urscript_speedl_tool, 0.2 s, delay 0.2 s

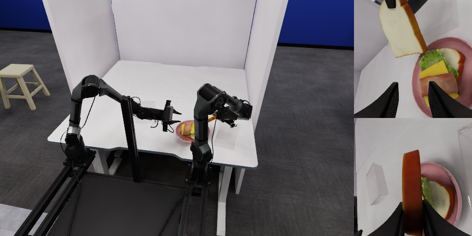R 209 728 1016, -43 58 69, 60 76 -25, 17. L 8 739 1009, 83 41 37, -12 79 -61, 33. Camera 912, 0 59 81, 100 0 0

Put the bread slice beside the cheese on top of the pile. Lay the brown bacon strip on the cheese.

speedl(in_tool([-0.076, -0.033, 0.098, 0.33, -0.03, 0.26]), a=5) # right
rq_move(215) # right
speedl(in_tool([-0.037, 0.019, -0.101, -0.33, -0.11, -0.61]), a=5) # left
rq_move(166) # left
